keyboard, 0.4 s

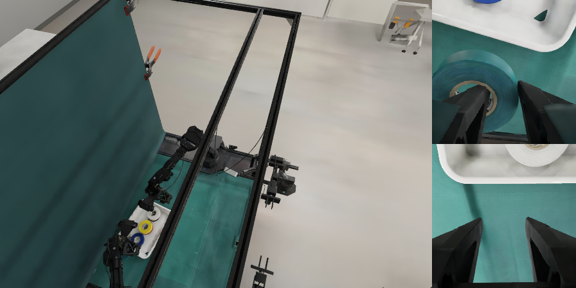R -312 1326 551, 1 100 0, -90 1 43, 35. L -442 1332 272, 1 100 -1, 99 -1 -13, 22. Camera 1459, 0 82 58, 100 0 0

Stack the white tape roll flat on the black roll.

R> d11 f1 w17 L> d8 f13 w50 i1 e11 x22
